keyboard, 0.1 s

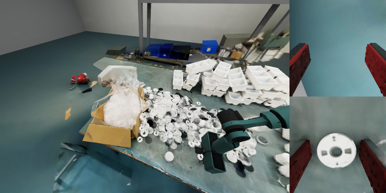R 302 588 119, -1 100 0, 29 0 96, 41. L -725 311 111, -73 68 6, 67 70 25, 46. Base. Camera 600, 0 72 70, 100 0 0

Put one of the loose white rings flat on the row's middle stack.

R> x9 L> x2
